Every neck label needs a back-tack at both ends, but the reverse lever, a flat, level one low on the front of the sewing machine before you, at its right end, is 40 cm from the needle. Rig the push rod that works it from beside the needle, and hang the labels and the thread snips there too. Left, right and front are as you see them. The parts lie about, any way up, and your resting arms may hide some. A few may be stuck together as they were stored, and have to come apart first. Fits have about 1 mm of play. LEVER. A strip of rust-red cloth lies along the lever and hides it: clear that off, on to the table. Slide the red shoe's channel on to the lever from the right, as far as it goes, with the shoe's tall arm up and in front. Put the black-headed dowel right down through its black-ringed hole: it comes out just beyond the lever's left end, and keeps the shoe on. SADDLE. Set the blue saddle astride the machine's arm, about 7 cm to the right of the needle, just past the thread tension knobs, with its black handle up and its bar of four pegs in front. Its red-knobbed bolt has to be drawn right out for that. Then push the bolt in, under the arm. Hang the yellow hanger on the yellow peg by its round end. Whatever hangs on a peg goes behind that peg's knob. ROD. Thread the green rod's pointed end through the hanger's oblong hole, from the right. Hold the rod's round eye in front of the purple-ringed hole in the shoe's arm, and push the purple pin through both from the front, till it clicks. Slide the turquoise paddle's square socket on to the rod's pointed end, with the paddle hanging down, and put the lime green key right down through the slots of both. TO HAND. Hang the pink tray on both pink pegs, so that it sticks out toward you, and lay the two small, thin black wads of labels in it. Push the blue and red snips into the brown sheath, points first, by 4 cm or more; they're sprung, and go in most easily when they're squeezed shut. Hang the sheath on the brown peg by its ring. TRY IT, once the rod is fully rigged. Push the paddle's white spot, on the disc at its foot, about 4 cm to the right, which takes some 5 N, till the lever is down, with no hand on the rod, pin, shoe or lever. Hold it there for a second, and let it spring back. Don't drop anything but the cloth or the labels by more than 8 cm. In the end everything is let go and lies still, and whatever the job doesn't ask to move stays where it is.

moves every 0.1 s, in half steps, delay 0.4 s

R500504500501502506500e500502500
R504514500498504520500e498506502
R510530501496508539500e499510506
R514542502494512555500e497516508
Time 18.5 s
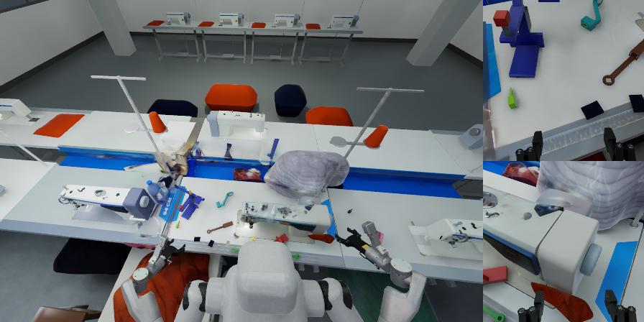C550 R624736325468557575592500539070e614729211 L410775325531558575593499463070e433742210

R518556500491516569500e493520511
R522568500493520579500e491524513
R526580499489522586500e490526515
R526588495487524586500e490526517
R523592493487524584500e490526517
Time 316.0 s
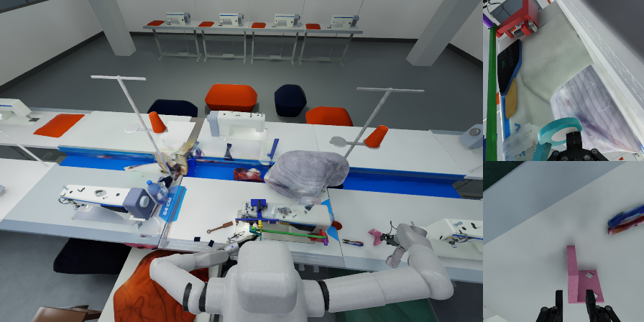C550 R703776326515597521419500558026e643671268 L527785340591500542479587545000e408738287

L515502492
L513502491
L513504491
L515504490
L513504491
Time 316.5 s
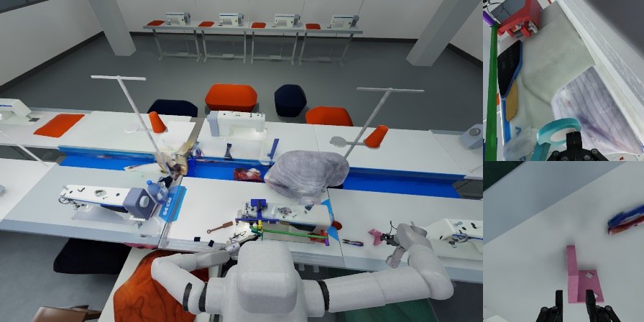C550 R703776326515597521419500558026e643671268 L529785340591500542479587545000e409739288

L513504489
L513504487
L513504487
L512504485
L512504485
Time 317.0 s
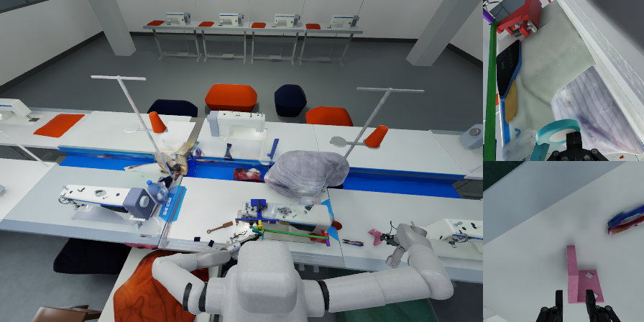C550 R703776326515597521419500558026e643671268 L530785341590500543478586546000e410739288

L512504485
L512504485
L512504485
L512504485
L512504485
L512504485
L512504485
L512504485
L512504485
L512504485
L512504485
L512504485
L512504485
L512504485
L512504485
L500504486
L489504487
L481504490
L479500496
L482496498
L484496498
L486496498
L486496500
L488496499
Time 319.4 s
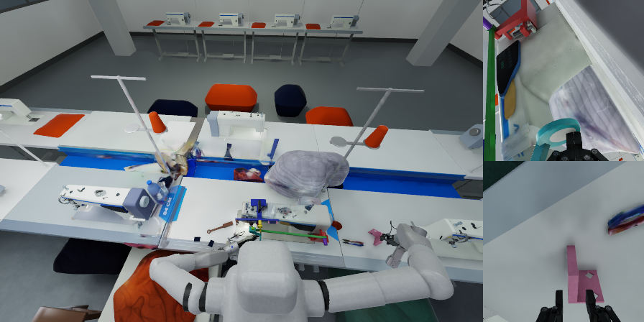C550 R703776326515597521419500558026e643671268 L525786340591501542478587545000e408738287

L488496501
L486498502
L488500501
L488500503
L490500503
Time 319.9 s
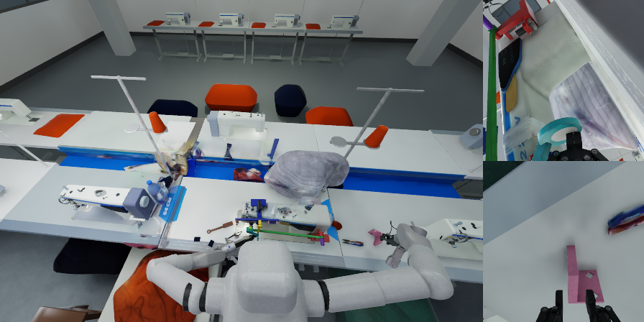C550 R703776326515597521419500558026e643671268 L522786339591500541479587545000e406736286

L490500503
L492500501
L490500503
L490500503
L488500503
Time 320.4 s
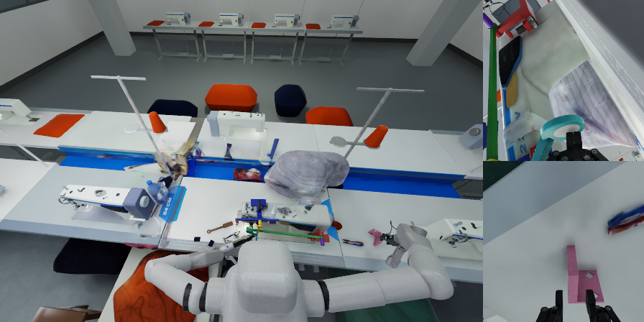C550 R703776326515597521419500558026e643671268 L519785340591500541479587545000e405735285

L490500503
L490500503
L490500501
L488500503
L490500503
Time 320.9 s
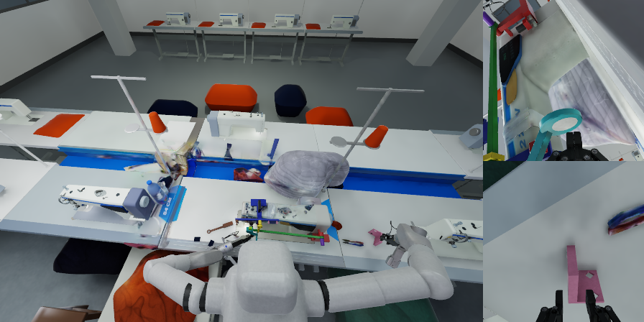C550 R703776326515597521419500558026e643671268 L517785340591500541479587545000e404734284

L494500503
hold
hold
hold
R500512500511500491506
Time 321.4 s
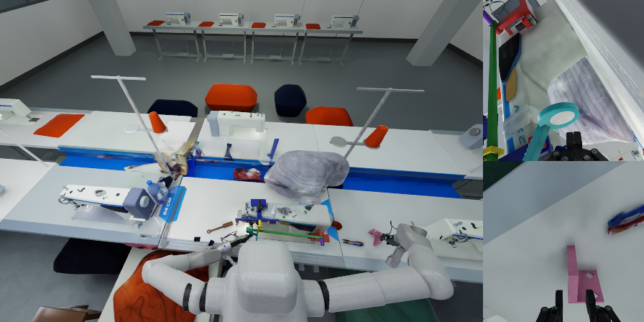C550 R703776326515597521419500558026e643670268 L516785340591500541479587545000e403733284

R500522502524500483506
R490516499515500490500
R492514501513500491500
R501518508521498486500
R494524497515498490500
R496524502508500495500e508520483
R503526510e510532485
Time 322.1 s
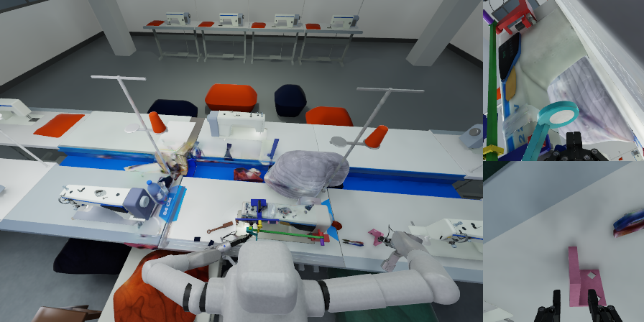C550 R704780327524592532419501559032e643669265 L515785340591500541479587545000e403733284

R501518512
R505516511
R507518511
R503518508
R500508502502500500475
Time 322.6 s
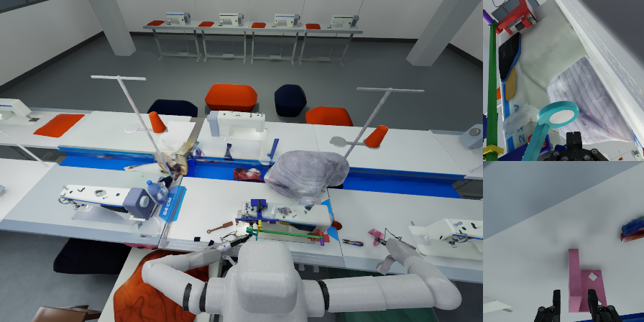C550 R704786328530587540419502558032e644672262 L515785340591500541479587545000e403733284

R500502500502500500475
R500500500500500500485
R500502500500500500493
R498502498500500500493
R498500498500500500493
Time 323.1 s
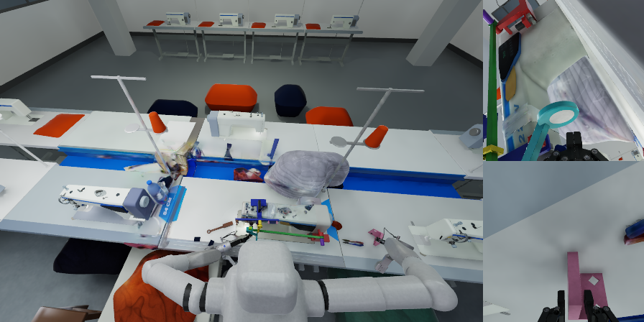C550 R705788330530586541419501558014e645676262 L515785340591500541479587545000e403733284

R498478500
R500456500
R502440502
R502440502
R502464502
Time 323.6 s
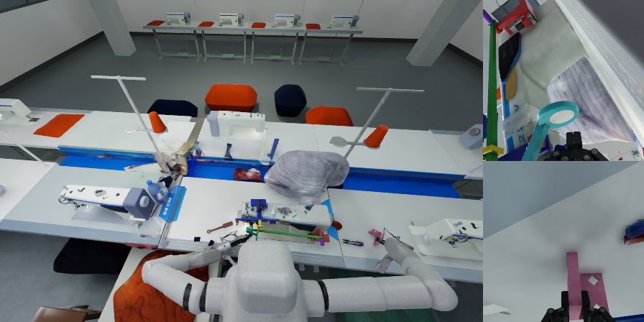C550 R705788329530587540419501558014e645674262 L515785340591500541479587545000e403733284

R502486502
hold
hold
hold
R489498493500498504490
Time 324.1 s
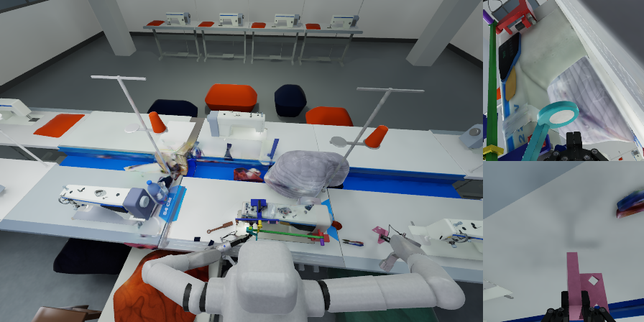C550 R705777329530586540419501558014e642666262 L515785340591500541479587545000e403733284

R479498488503498508490
R478496484503498508490
R476496486503498508490
R478494486503498508490
R476496486503498508490e496492480
R478496486503498506490e498492478
R475494491505498508490
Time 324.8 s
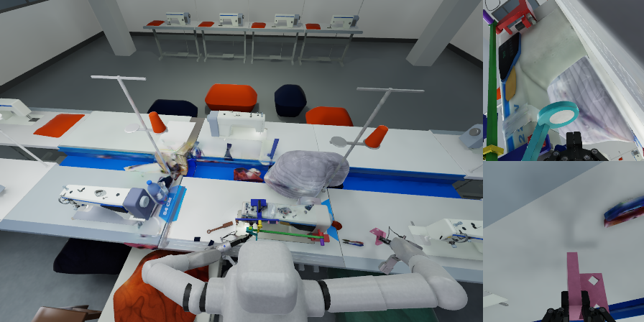C550 R700777327524587542418495557014e642664261 L515785340591500541479587545000e403733284

R477494488505496508490
R478496486503496508490
R478496484503498508490
R476496486503498508490
R476498486503498506490e498496478
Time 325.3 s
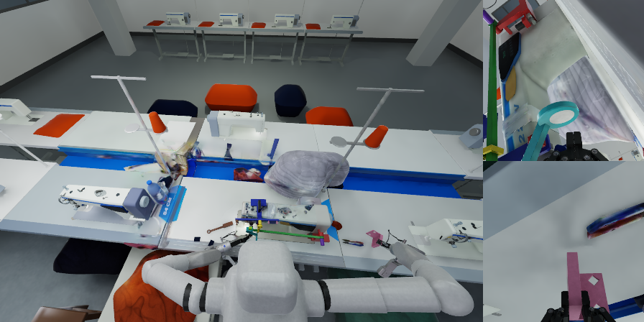C550 R694777323517588545417488555014e640661259 L515785340591500541479587545000e403733284

R476496486503498506490e497496476
R475494489505498510490
R477494488503498508490
R478498484503498506490
R476496486505496508490
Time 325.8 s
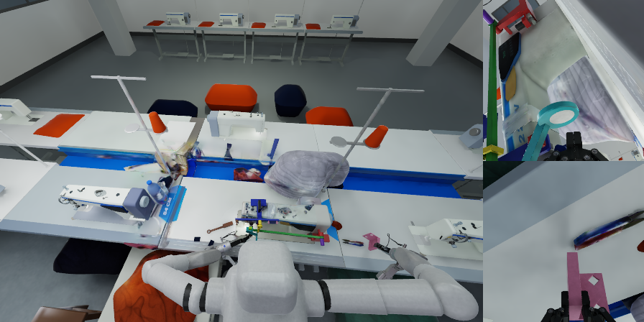C550 R688776319510588547417481553014e639659256 L515785340591500541479587545000e403733284

R478498484503498508490
R478498486503498508490
R476496486503498508490e498498480
R476496484503498508490e498498478
R475494491505498508490
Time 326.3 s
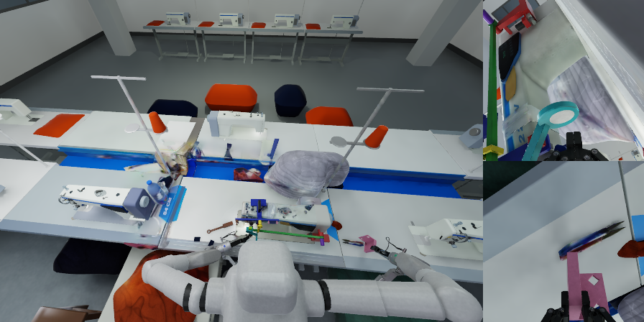C550 R681776315501587550418473550014e638657254 L515785340591500541479587545000e403733284

R477496488503498508490
R478498486503496508490
R478498484503496508490
R476498484503498508490
R476498484503498506490
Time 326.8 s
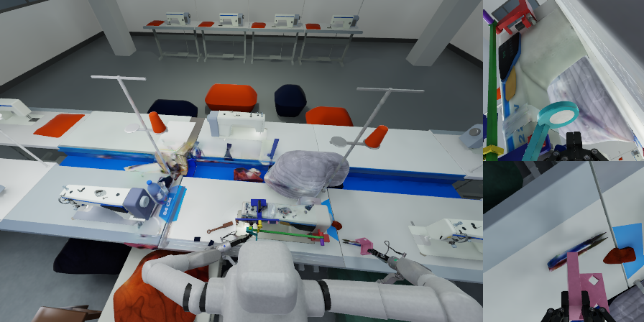C550 R675775312494585552419466548014e637656251 L515785340591500541479587545000e403733284

R476498484503498506490
R476498484503498508490
R476498484503498508490e498500486
R478498486503496508490e498500486
R477496488503498508490
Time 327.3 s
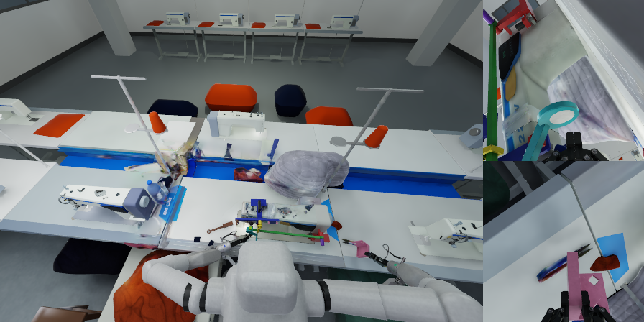C550 R668774308486583554421458544014e637655250 L515785340591500541479587545000e403733284

R476498486503498508490
R474498485503498508490
R476498484503498508490
R476498486503496508490
R476498486503496508490
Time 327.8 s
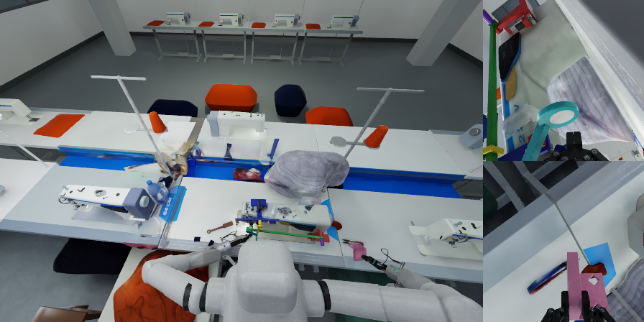C550 R661774304479580556423451541014e636655248 L515785340591500541479587545000e403733284

R476498484503498508490
R476498484503498508490
R476498486503498508490
R475498489503498508490
R473498489503496508490
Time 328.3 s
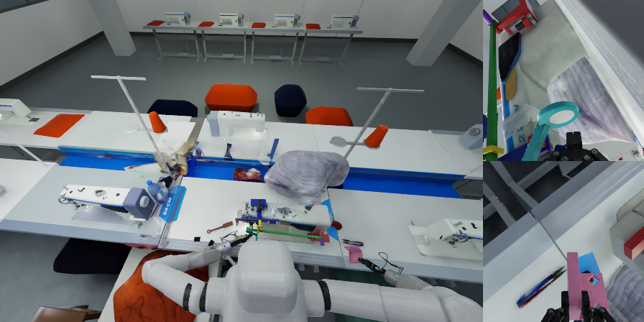C550 R655773300471577557426444538014e636654247 L515785340591500541479587545000e403733284

R473498489503496508490
R475500489503498508490
R473500489503498508490
R471500489503496508490e502500514
R473498489503496508490e502500516
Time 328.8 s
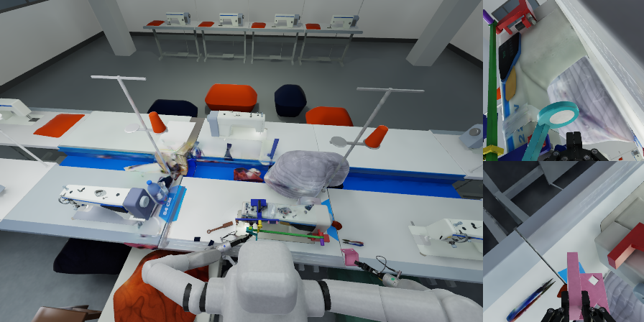C550 R649773297465573558430438535014e636654247 L515785340591500541479587545000e403733284

R472502487501498508490
R473502489501498508490
R471500491501498508490
R471500491503496508490
R469500491503496510490
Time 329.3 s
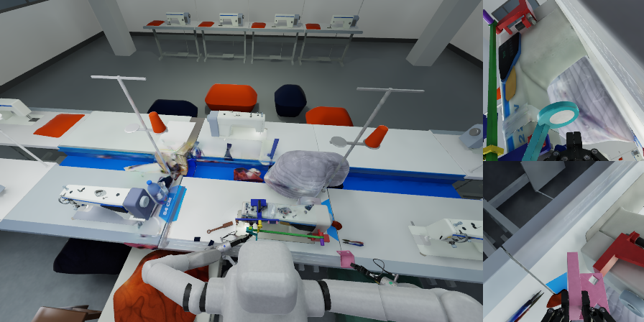C550 R642772295459569559433433532014e636655248 L515785340591500541479587545000e403733284

R471500491503498510490
R471498491503498508490
R471500491503496508490
R471500495503496508490
R470500497503498508490
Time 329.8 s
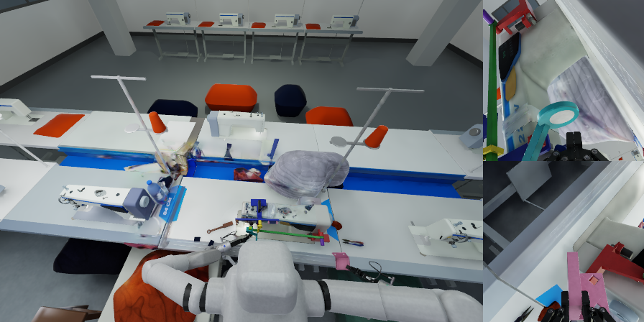C550 R635772292452564560438427529014e637656249 L515785340591500541479587545000e403733284

R469498495503498510490
R469498495503498510490
R469500495503496508490
R467500496503496508490
R470500497503498508490
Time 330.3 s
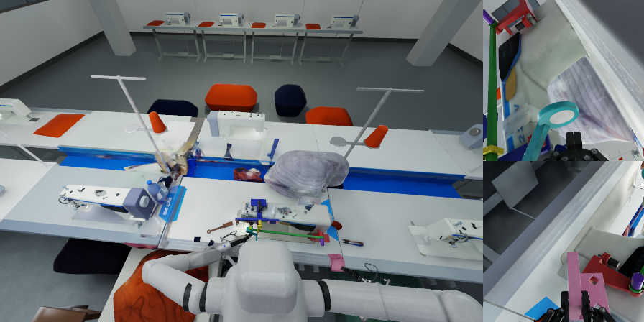C550 R627771291446559560443422526014e637657249 L515785340591500541479587545000e403733284

R470500497503498508490
R470498497503496508490
R470498497503496510490
R470500497503498510490
R468500497503498508490
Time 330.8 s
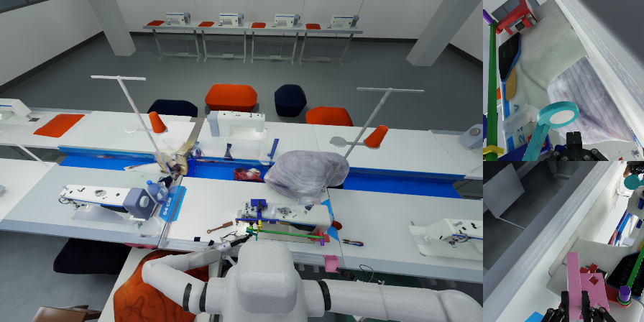C550 R620771290441554560448418523014e638659249 L515785340591500541479587545000e403733284

R468498497503496508490
R470498497503496510490
R470500497503498510490
R470500497503498508490
R470498499503498508490
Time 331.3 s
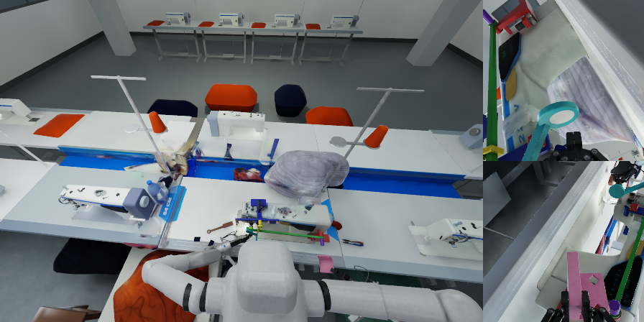C550 R612770289436548560454413520014e640661249 L515785340591500541479587545000e403733284

R470496499503496508490
R468496499503496508490
R468498501503498508490
R468498499503498508490
R468496499503498508490e505514491
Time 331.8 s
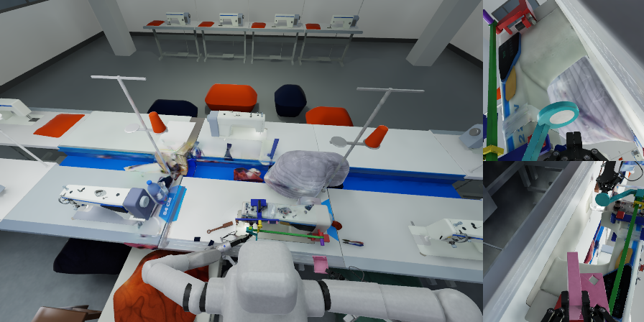C550 R604770288431541559461410516014e641664250 L515785340591500541479587545000e403733284

R468496499503498510490e505514491
R470496503505498508490
R470496503503496508490
R470494503503496508490
R470494505503498508490
